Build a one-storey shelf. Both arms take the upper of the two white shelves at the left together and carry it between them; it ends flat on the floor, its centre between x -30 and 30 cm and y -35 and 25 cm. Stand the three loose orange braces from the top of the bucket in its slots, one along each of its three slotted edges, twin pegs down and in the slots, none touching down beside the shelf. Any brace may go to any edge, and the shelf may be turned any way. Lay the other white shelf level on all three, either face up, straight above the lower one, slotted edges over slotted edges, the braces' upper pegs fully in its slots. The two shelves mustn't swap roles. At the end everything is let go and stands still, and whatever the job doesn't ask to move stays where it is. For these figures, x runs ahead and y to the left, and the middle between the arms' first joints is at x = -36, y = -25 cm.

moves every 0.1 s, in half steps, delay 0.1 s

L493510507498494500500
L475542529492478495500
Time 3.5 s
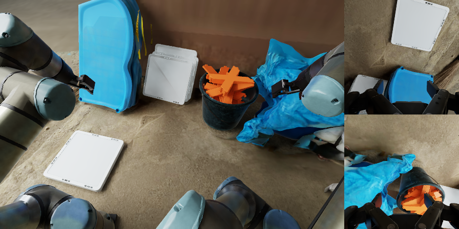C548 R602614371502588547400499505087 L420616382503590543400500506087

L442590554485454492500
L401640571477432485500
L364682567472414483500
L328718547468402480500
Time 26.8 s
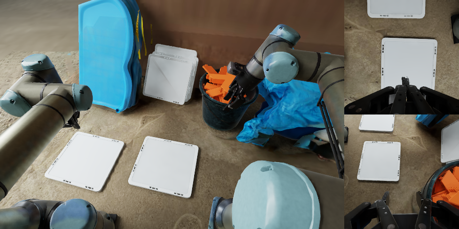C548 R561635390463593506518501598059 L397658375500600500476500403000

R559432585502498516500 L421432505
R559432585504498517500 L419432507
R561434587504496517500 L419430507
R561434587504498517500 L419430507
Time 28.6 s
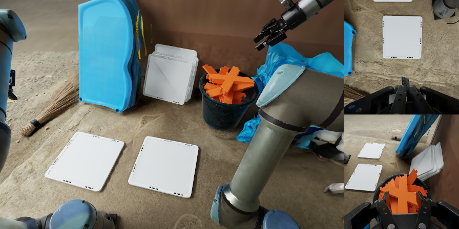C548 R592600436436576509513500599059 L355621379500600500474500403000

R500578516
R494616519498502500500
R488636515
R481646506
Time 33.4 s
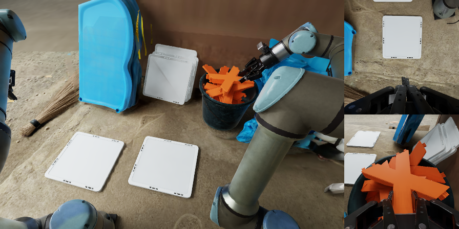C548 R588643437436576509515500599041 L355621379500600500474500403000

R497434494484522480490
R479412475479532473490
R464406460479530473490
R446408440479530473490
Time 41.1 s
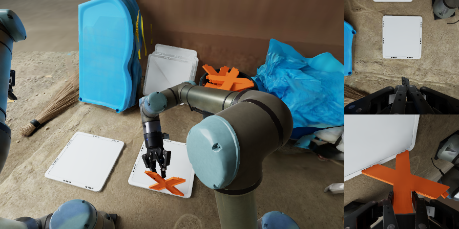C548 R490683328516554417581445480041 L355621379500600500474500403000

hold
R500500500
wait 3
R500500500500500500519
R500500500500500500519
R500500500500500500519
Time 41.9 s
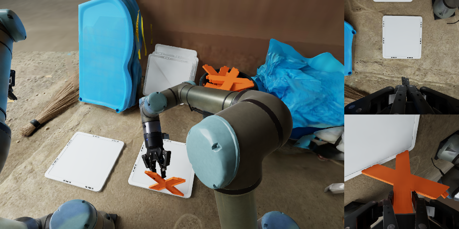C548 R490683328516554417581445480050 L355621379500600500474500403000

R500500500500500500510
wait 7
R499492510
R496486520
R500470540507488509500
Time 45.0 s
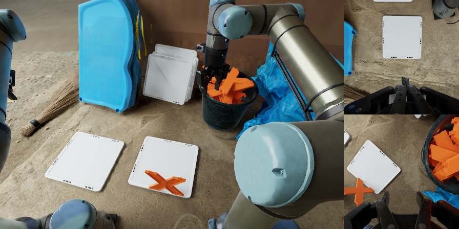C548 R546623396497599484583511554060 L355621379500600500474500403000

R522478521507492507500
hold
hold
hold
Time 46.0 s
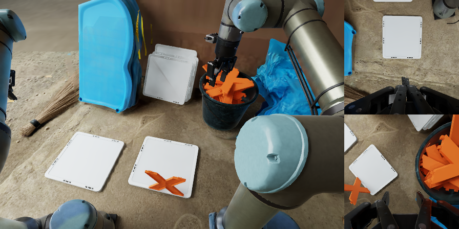C548 R550622401490599487577516562060 L355621379500600500474500403000

R527530545501476524500
R534532552505474529500
R538536557509472531500
R546536559513470532500
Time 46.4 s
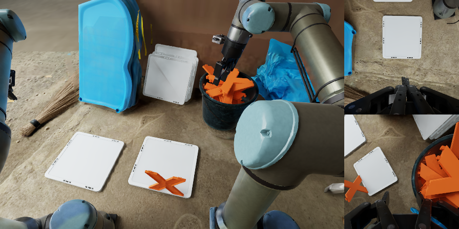C548 R555628410476596487562526574060 L355621379500600500474500403000

R551536562517470532500
R557536565519470532500
R563534565524470533500
R567534564526472533500
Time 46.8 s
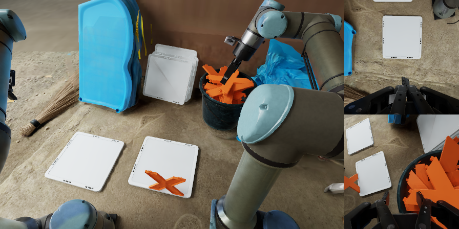C548 R565635421459591491542527587060 L355621379500600500474500403000

R570530560531474530500
R570528554531478528500
R569524550532480524500
R566522544528484519500
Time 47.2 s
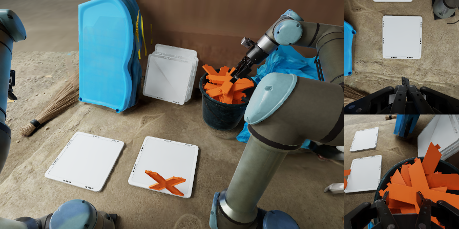C548 R577640431444583501524515596060 L355621379500600500474500403000

R560520539526486515500
R553512532523490513500
R540510523519492510500
R525506513511496505500
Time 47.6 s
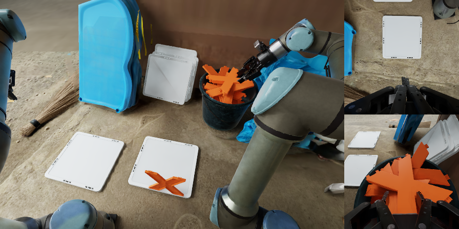C548 R586642437437577508516503599060 L355621379500600500474500403000

R511504505
R504502502
hold
hold
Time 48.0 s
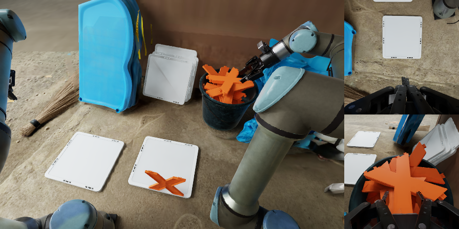C548 R588643437436576509515500599060 L355621379500600500474500403000

hold
R502502500
R502504500
R502506500
R500508500
R500508500
R498508500
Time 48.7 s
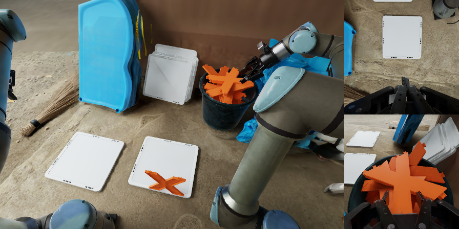C548 R588644437436576510515500599060 L355621379500600500474500403000

R498506500
R498506500
R500504500
R498506500
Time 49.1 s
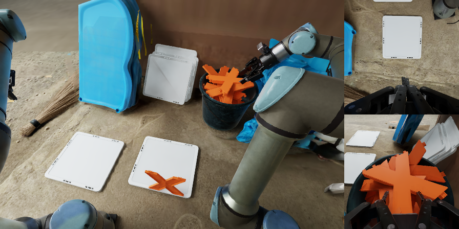C548 R588645438436576510515500599060 L355621379500600500474500403000

R498506500
R498506500
R498506498
R498506498
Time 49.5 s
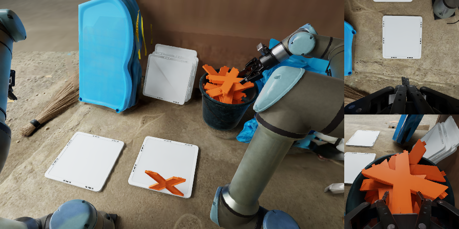C548 R588646438436576510515500599060 L355621379500600500474500403000

R498506498
hold
hold
R498500500500500500466
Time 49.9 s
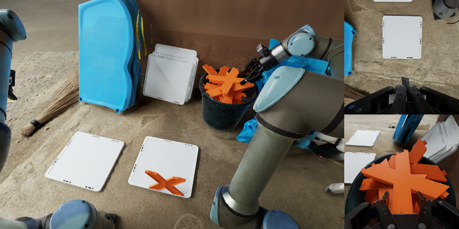C548 R588646437436576510515500599060 L355621379500600500474500403000

R498500500500500500466
R500500500500500500468
R500500500500500500485
R500500500500500500485
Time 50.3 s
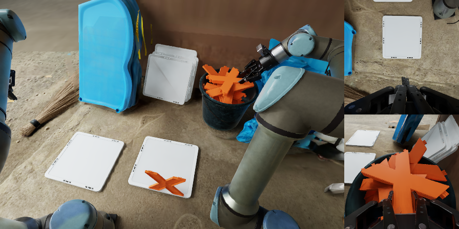C548 R588646437436576510515500599041 L355621379500600500474500403000

R500500500500500500485
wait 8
R500488500
R500476500
R496450498491510491490
R492434495484522480490
R468412482479530473490
R447404472479532471490
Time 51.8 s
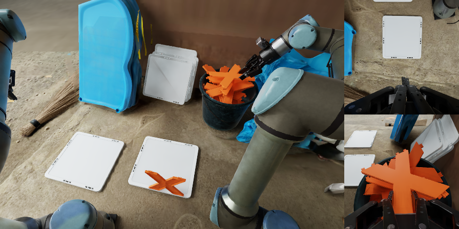C548 R586636436444583509526506596041 L355621379500600500474500403000

R424404459479530473490
R417412454479530473490
R409420452479530473490
R407420451479532473490
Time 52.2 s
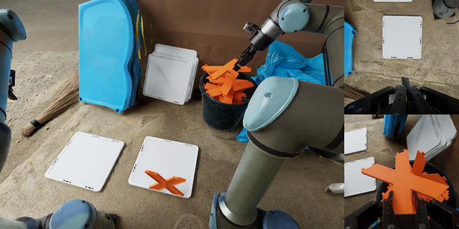C548 R572620429461592507545513588041 L355621379500600500474500403000

R407424449479532473490
R407424447479530473490
R405426447479530471490
R405426449479530473490
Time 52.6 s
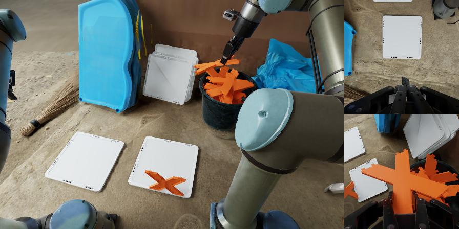C548 R555606419477597500564515576041 L355621379500600500474500403000

R405430449479530473490
R405428449479530473490
R439456467486520482490
R473482487493510491490
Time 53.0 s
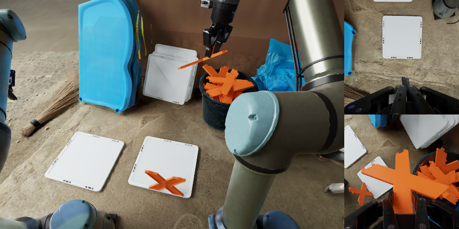C548 R538594411492599490578512561041 L355621379500600500474500403000

hold
hold
hold
hold
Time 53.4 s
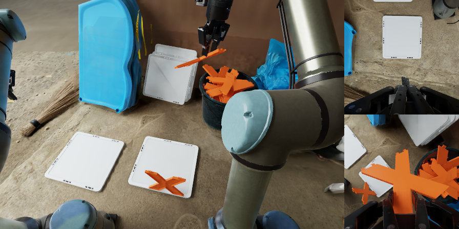C548 R539594411492599490579512561041 L355621379500600500474500403000

R498504502
R494518503494506499490
R485540506488514499490
R475564507480522496490
R465582506475528493490
R457600503469534488490
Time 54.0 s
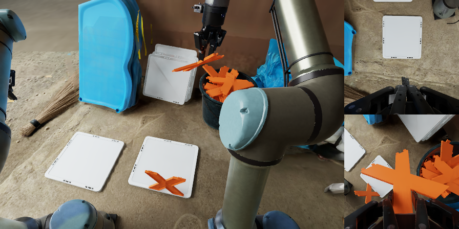C548 R535604412493598481585516550041 L355621379500600500474500403000

R454614499464538484490
R448624494462542480490
R447630488459544475490
R446636480459544469490
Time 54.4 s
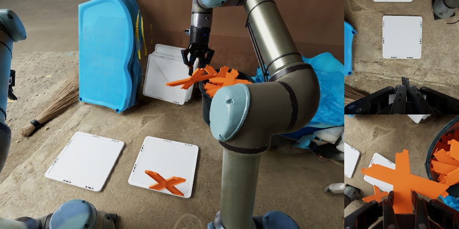C548 R526625411496592460596514523041 L355621379500600500474500403000

R445636474460542465490
R445636466460540459490
R448632460461540457490
R451626454463536454490
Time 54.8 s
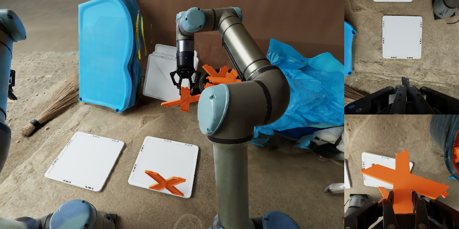C548 R516649406504579438600492496041 L355621379500600500474500403000

R455616453467532454490
R459606453471528454490
R467594454475524457490
R473580457478518461490
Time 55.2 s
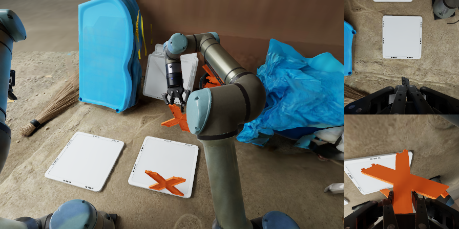C548 R509669398511564424591463482041 L355621379500600500474500403000

R478564463481514468490
R485548472487510474490
R490530481492506483490
R495514489497502492490
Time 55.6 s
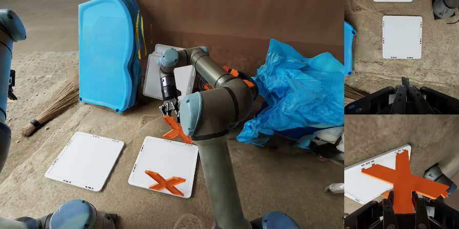C548 R506678392515554417582446480041 L355621379500600500474500403000

R498504496
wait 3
R500502500
R500504502
R500506502
R500506502
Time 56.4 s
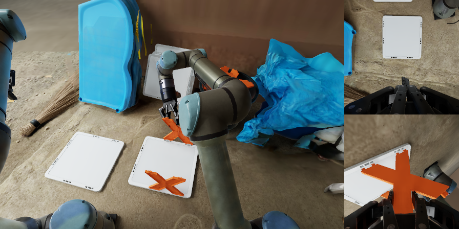C548 R506679392516553417581445480041 L355621379500600500474500403000

R500506502
R502506500
R502506500
R500506500
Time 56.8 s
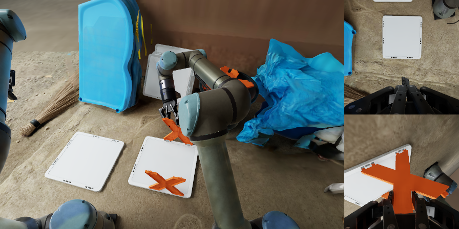C548 R506680392516553417581445480041 L355621379500600500474500403000

R500504500
R500506500
R500504500
R500504502
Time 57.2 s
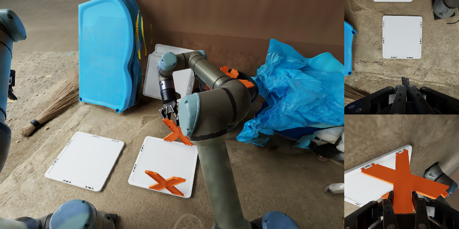C548 R506681392516554417581445480041 L355621379500600500474500403000

R500504500
R500504500
R500504500
R500504500
